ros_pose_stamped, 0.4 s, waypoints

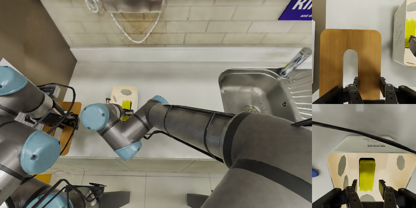R 395 174 76, 47 0 -88, 1 100 0, 50. L 284 348 164, 0 -1 -100, 3 -100 1, 47. Camera 80 -9 755, 47 3 -88, 3 -100 -2
right_pose: {position: {x: 0.3952, y: 0.1735, z: 0.0765}, orientation: {x: 0.005, y: 0.970, z: -0.001, w: 0.242}}
right_gripper: {position: 0.0496}
left_pose: {position: {x: 0.2841, y: 0.3483, z: 0.1642}, orientation: {x: 1.000, y: 0.013, z: 0.001, w: 0.004}}
left_gripper: {position: 0.0470}

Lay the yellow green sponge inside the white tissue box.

right_pose: {position: {x: 0.3903, y: 0.1743, z: 0.1144}, orientation: {x: 0.003, y: 0.970, z: 0.002, w: 0.241}}
right_gripper: {position: 0.0504}
left_pose: {position: {x: 0.2843, y: 0.3484, z: 0.1645}, orientation: {x: 1.000, y: 0.013, z: 0.000, w: 0.005}}
left_gripper: {position: 0.0071}
